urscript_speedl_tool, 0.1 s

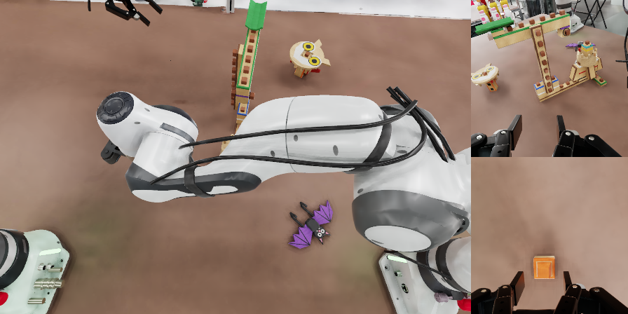R -195 743 248, 1 100 0, 36 0 93, 53. L -210 513 615, 74 52 -41, -57 16 -81, 46. Camera 790, 3 93 37, 100 -3 0

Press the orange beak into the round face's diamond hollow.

speedl(in_tool([0.000, 0.002, 0.043, 0.00, 0.00, 0.00]), a=5) # right
rq_move(105) # right
speedl(in_tool([0.000, 0.000, 0.000, 0.00, 0.00, 0.00]), a=5) # left
rq_move(125) # left
